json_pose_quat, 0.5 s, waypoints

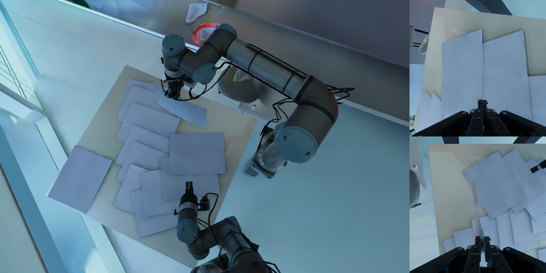R 501 -239 295, 1 14 -99, 15 98 14, 9. L 320 69 85, 26 -59 -76, -30 70 -65, 0. Camera 203 170 1373, 11 -25 -96, -93 -38 0
{"right": {"position": [0.501, -0.239, 0.295], "rotation": [0.000, -0.073, -0.995, -0.071], "gripper": 0.009}, "left": {"position": [0.320, 0.069, 0.085], "rotation": [0.070, -0.188, 0.920, -0.337], "gripper": 0.000}}

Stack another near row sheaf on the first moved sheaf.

{"right": {"position": [0.712, -0.141, 0.302], "rotation": [-0.146, -0.304, -0.941, -0.022], "gripper": 0.000}}
